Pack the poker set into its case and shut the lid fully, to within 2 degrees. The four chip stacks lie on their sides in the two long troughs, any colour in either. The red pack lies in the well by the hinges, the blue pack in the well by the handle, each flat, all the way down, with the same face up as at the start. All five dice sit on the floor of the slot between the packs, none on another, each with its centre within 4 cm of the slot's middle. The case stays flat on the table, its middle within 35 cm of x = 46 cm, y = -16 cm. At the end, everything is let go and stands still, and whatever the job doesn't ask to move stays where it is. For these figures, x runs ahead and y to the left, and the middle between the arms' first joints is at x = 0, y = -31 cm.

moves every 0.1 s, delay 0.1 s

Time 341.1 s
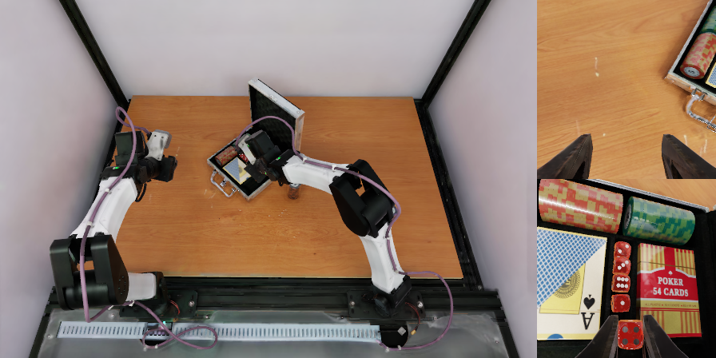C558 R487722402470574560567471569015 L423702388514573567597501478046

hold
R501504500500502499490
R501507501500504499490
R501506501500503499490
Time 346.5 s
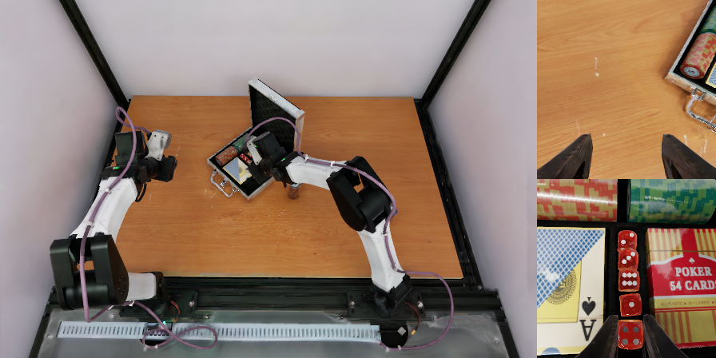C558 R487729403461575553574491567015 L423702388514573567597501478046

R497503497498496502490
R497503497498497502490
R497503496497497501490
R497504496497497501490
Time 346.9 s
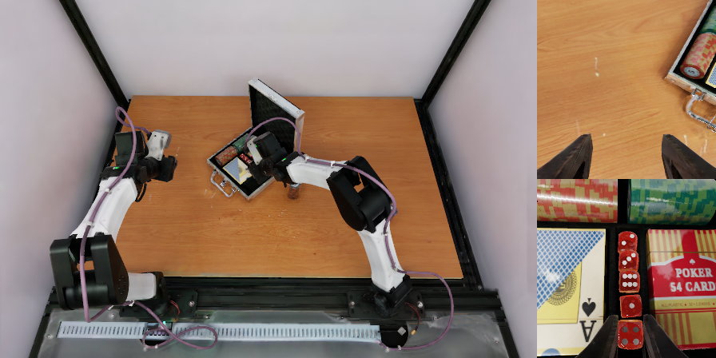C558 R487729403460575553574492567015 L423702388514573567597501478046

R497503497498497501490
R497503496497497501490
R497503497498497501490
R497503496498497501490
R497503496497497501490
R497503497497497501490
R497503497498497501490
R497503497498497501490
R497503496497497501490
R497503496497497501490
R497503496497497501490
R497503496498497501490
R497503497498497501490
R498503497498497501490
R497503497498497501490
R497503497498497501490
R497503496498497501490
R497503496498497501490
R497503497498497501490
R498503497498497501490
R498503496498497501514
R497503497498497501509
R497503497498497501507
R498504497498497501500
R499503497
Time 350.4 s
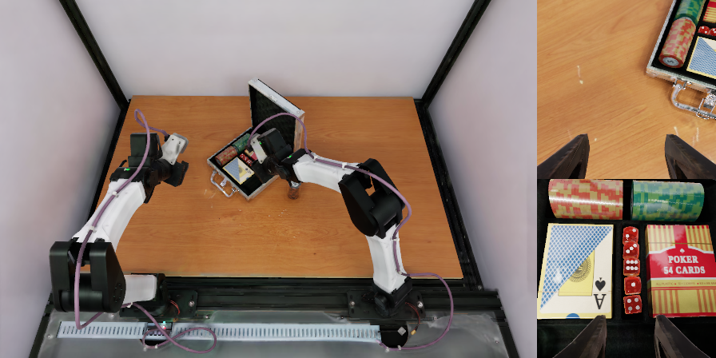C558 R490720398458575551573494568032 L432702386515574565591515461050

R538472472502503503507 L516509485498514516500
R539478473502503503512 L516510485498514516507
R537477475504503504511 L516509484498514517507
R535475477505503505507 L517509484498514517505
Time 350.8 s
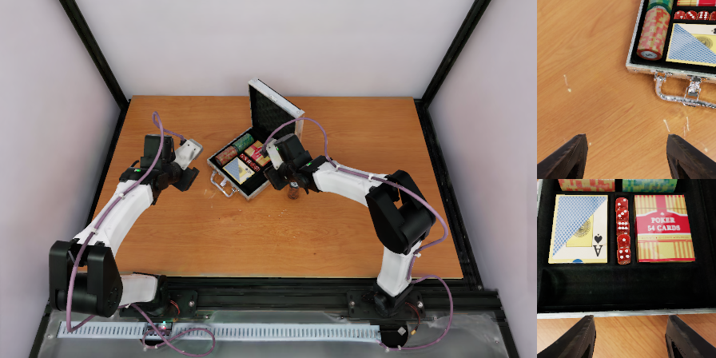C558 R502716388460576551575495566048 L439703384515576563582526449054

R534476478506502506511 L516509485498514517505
R534478479506502506511 L516508486499514517505
R534481479506502506507 L515508487499513517500
R534483478506501505508 L515508487499513517500
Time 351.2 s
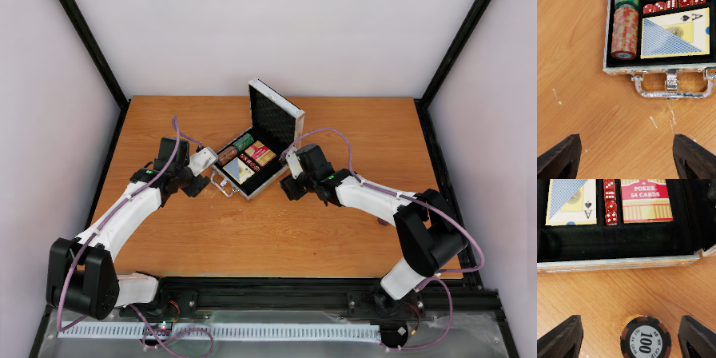C558 R515714379460574554577496563062 L446704380515578561569536437061

R534484478507501505507 L515509488498513517500
R534485478507500504500 L514509489498513517500
R535487479506500504500 L515509491498513517507
R535488479506500504500 L516506493499514517507
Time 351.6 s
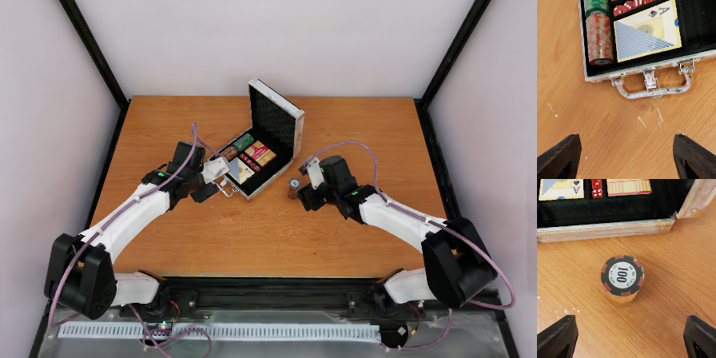C558 R527712372459571557580497560069 L453706377513580558555543428062

R535491478505500503500 L517502494500514517505
R536494476504499503500 L518501495500514517500
R537496474502498502500 L517502495500514517500
R537499473501498501500 L516503495500513517500
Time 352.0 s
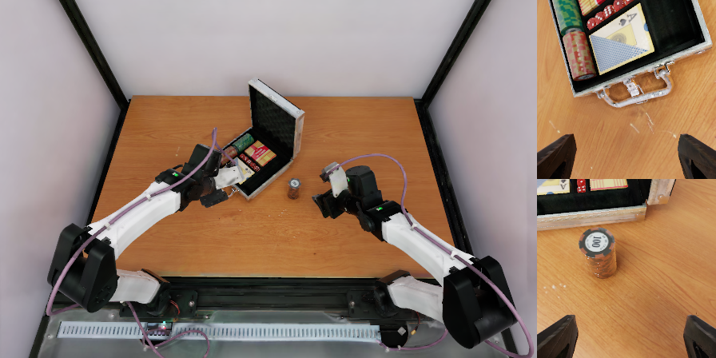C558 R539710366459566563583497556069 L460708375511582556538549421068

R537501472500497501500 L516504495500513517500
R535504471500496501500 L516503495500513518500
R535505471499496501500 L517502496500514518500
R534506471498495501500 L517502496500514518500
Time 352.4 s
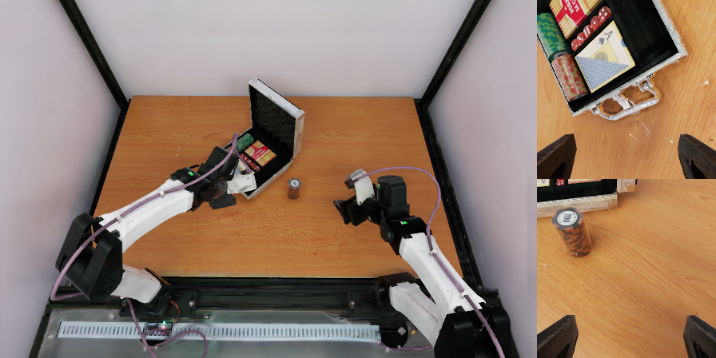C558 R554709361461562568586497552069 L467709373508583554520552417068

R532506472498494502500 L516503496501514518500
R528506473498493502500 L515503495501514518500
R526506474499492503500 L517503495501515519500
R524504475500491504500 L519502496500515519500
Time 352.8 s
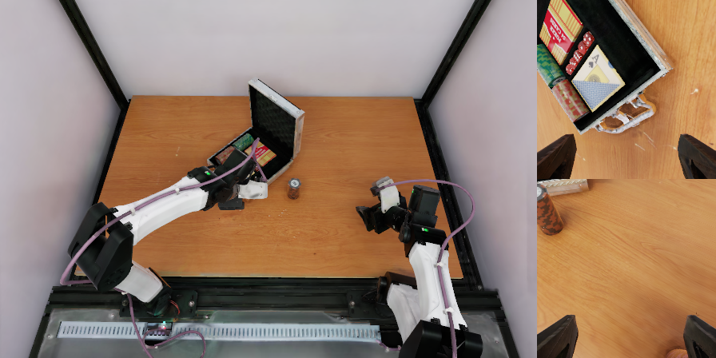C558 R570710356465562570588497547069 L474710372505584554500554416068

R518501480501490504500 L515502498500513517500
R518499484502490504500 L517503497500515519500
R520494487505490503500 L518504497500517521500
R513490491506491502500 L514502497501514518500
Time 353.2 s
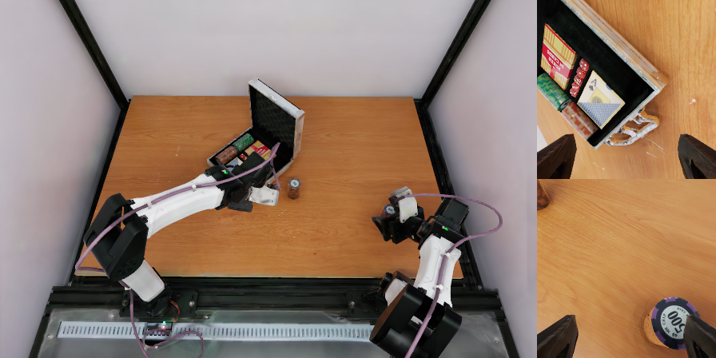C558 R581714351464564568589501546069 L481711372502585553481553417068

R515491492507492502500 L516503497501515519500
R514491494507492502500 L516503497501516521500
R514497496507494503500 L523503499501519524500
R511503499506496503500 L527504498500521525500
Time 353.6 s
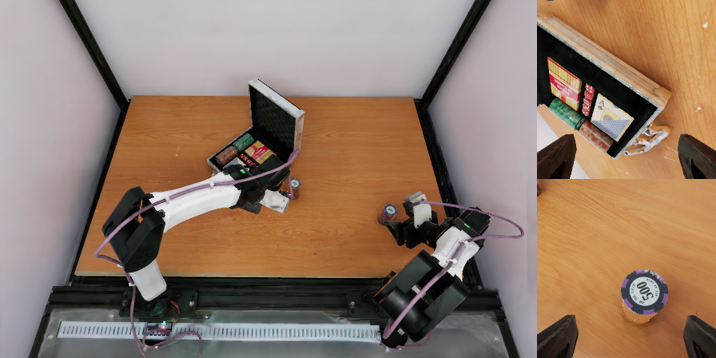C558 R589715349463563569588501547069 L489712371499584554462549422068

R501504501506495503500 L524505497500522526500
R501502503507496502500 L522505497500522527500
R501503503506498503500 L521505498501522527500
R500503503505498503500 L522505498501522527500
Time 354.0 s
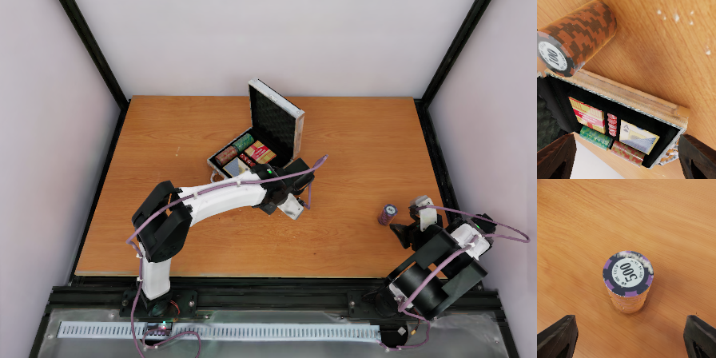C558 R593719349461561568587501549069 L501713372495584554439540432068

R498500502505499503500 L521506498501522528500
R497498501505499503500 L520505498501522528500
R495496500504499504500 L510504498501516523500
R494495500504499504500 L507504498500515522500
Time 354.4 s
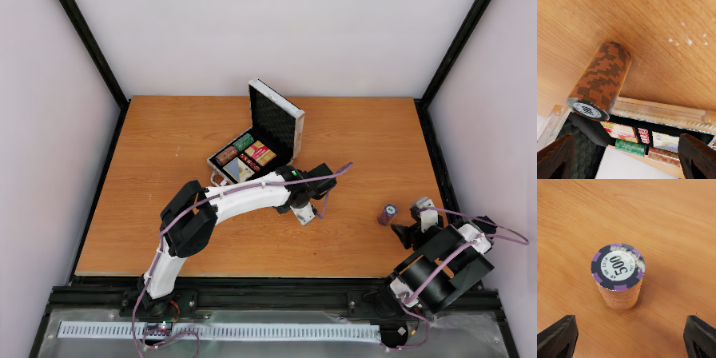C558 R594721349461561569587499549069 L512715372492582556420528447068

R493495500503499505500 L504503499500514521500
R493495500503499505500 L507502500501514520500
R493495500503499505500 L503503498501512517500
R493495500503499505500 L500505497501511517500
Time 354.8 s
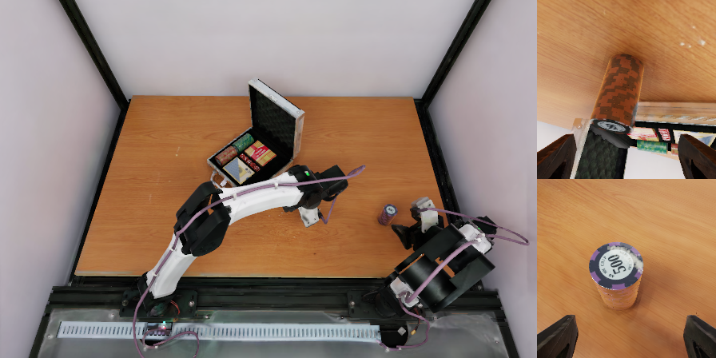C558 R595721349461560570587499550069 L517716373489581557411518457068

R493494500503499505500 L499505499501509516500
R493494500503499505500 L500504502501509515500
R493494500503499505500 L500506502501509515500
R493494500503499505500 L499506500501509515500
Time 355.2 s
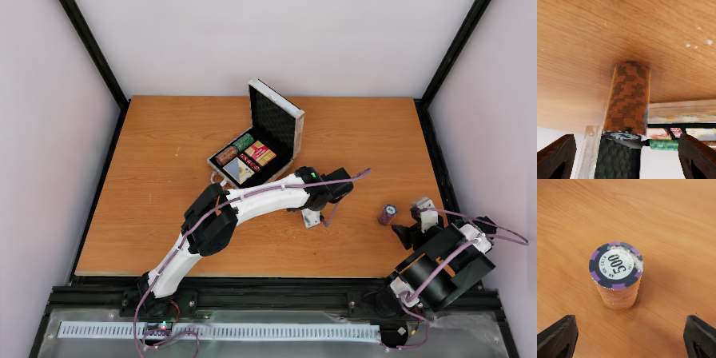C558 R595721349461560569587499550069 L519718373488581558407512464068

R493494500503499505500 L500505500501509514500
R493494500503499505500 L498503499501507513500
R493495500502500505500 L496502499501505511500
R493496499501500504500 L493501498501503510500
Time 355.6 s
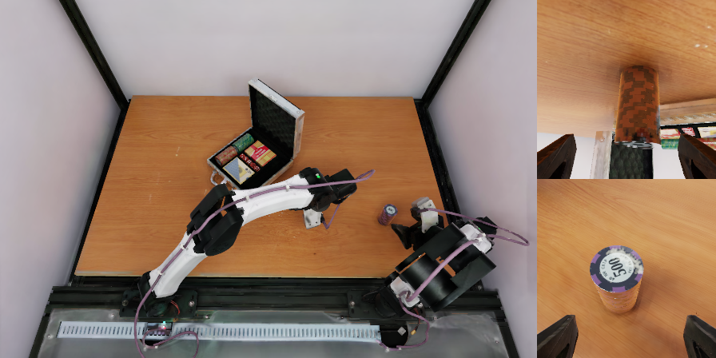C558 R594721349460559571586498550069 L521719374487580559405507470068

R494497498500500504500 L492500498501503509500
R494498498500500503500 L492500498501502508500
R494498498500500503500 L493500498501502508500
R494498498499500503500 L493500498501502508500
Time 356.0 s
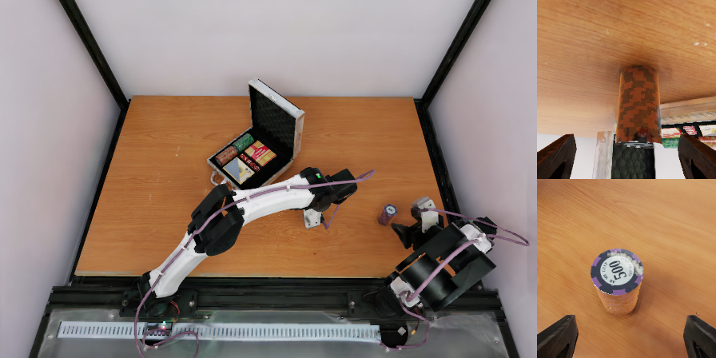C558 R594720350460558571586498550069 L521719374487580559404505471068

R495498498499500503500 L493500498501502508500
R495498498500500503500 L493501498501502508500
R495498498500500503500 L493501498501502508500
R495498498499500503500 L493501498502501507500
R495498498499500503500 L493501498502501507500
R495498498499500503500 L493501498501501507500
R495498498499500503500 L492501497501501508500
R495498498499500503500 L492501497501501508500
R495498498 L493501498501501508500
R496498499 L493501498501501507500
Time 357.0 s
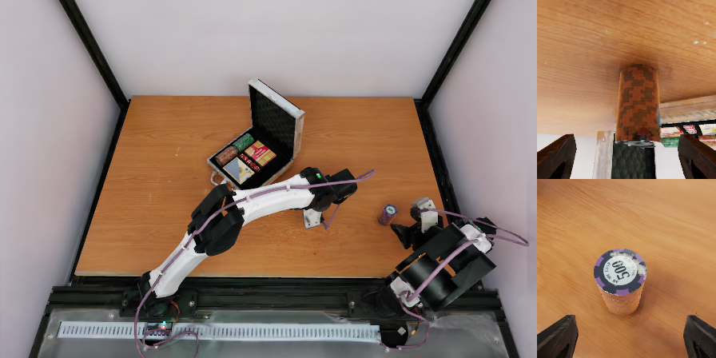C558 R594720349459558571586500550069 L521719374487580559404505472068

R498498500 L493501498501501507500
R499498500 L493501497501501507500
R499498500 L493502497501501507500
R499498501 L493501497501501507500
R499498501 L493501497501501507500
R499498501 L492501497501501507500
R499498501 L492502497501501507500
R499498501 L493502497501501507500
R499498501 L492502497501501507500
R495503506 L490508503501501508500
R491508512 L488514508501501508500
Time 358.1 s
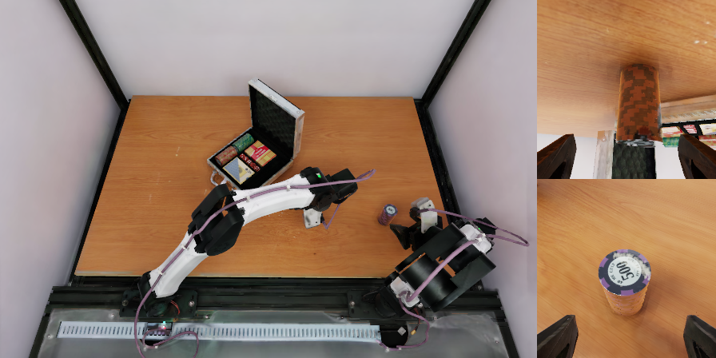C558 R593720349458558570587501550069 L521719374487580559404505472068

R492509511 L488514508501501508500
R495510514 L488519510501502508500
R501508515502502497500 L486520513501501507500
R500509516502501497500 L486520514501500507500
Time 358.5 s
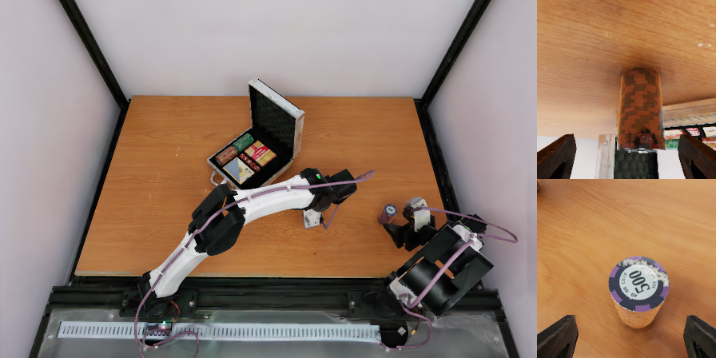C558 R589723351456557570586504551069 L521721375487580559404504473068

R500509515501501497500 L487519513501500507500
R502508514501501497500 L489516511501501506500
R503509512500502497500 L489515508501501506500
R503510511500502497500 L489515508501501507500
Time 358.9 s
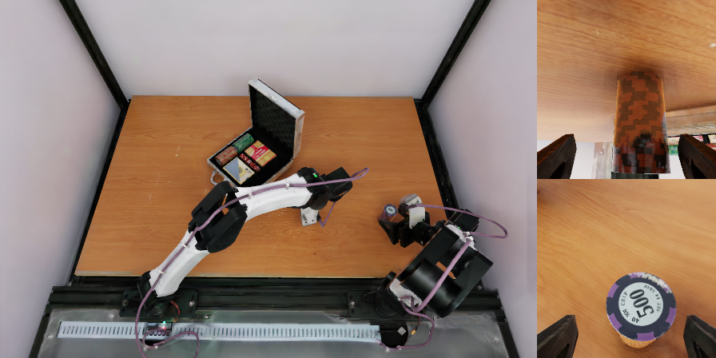C558 R587724354456556570586503551069 L520725378486579559404504473068

R503511510499502496500 L489514508501500506500
R503511510499502496500 L489514509500500506500
R505510508499502496500 L489513507500500507500
R506508506499502496500 L489511504500500507500
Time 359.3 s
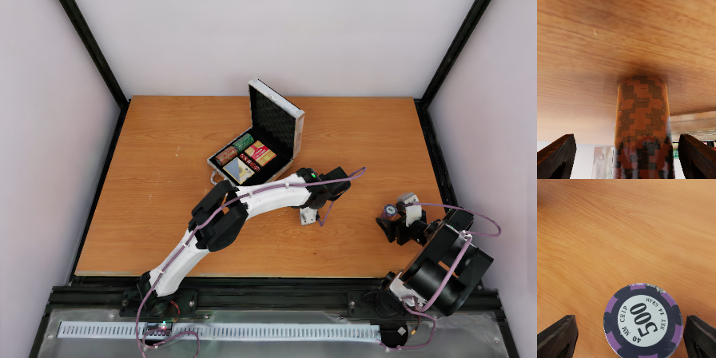C558 R586725356455555571586504551069 L520726380487579560404504473068

R507507504499502496500 L490510502500500507500
R506507503499501495500 L491507502500501506500
R505507502498501496500 L491506502500501506500
R505507502498501496500 L491506502500501506500
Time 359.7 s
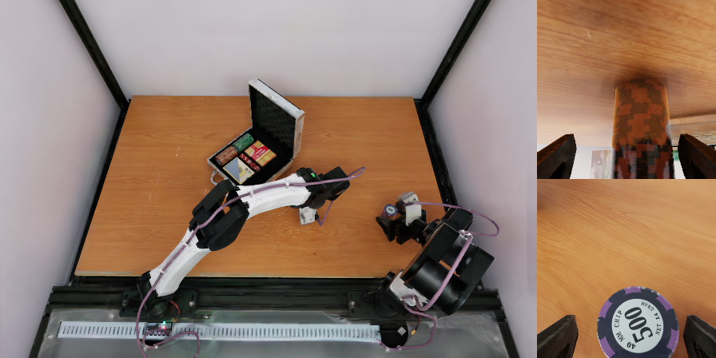C558 R586726357456554571586503550069 L519727381486579560404504473068

R505507502498501496500 L490507501500500506500
R505507502498501496500 L490507501500500506500
R505507502498501496500 L490507501500500506500
R505507502498501496500 L490507501500500506500
R504506502498500496500 L490507501500500506500
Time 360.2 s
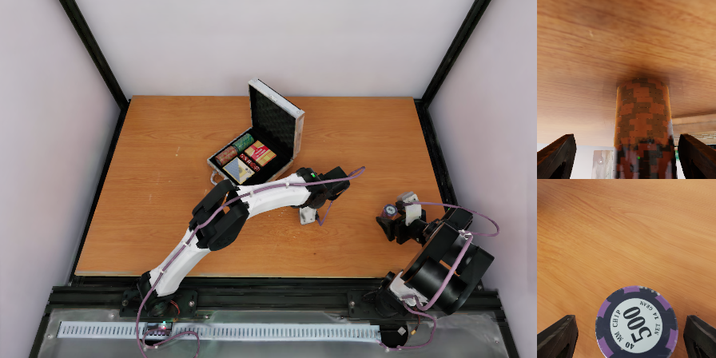C558 R586726357457555571586503550069 L520727381487579560404504473068

R503504501499500497500 L489507501500500506500
R502502501 L490507501500500506500
R502501501 L491506501500500505500
R502500501 L493504501500500505500
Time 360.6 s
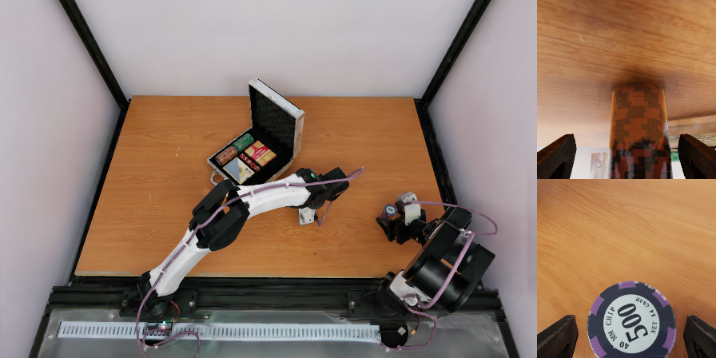C558 R587727357458557571587502550069 L519728381486579559404502474068

L493503501501500504500
L493502501501500504500
L493502501501500504500
L494501502501500503500
